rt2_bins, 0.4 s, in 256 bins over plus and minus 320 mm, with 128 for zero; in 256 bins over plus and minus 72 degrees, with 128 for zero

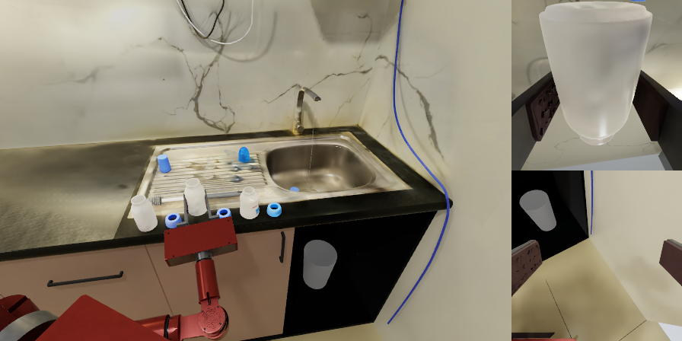R 415 -361 -113, 74 -2 -67, -1 -100 2, 94. L 508 378 93, 76 61 24, -62 78 -1, 47. Base. Head 23 34. Camera 101 21 529, 76 33 -56, 39 -92 -1

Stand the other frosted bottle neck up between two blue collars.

0 128 128 128 128 128 128 0 128 128 118 128 128 128 163 128 128 128 128 128
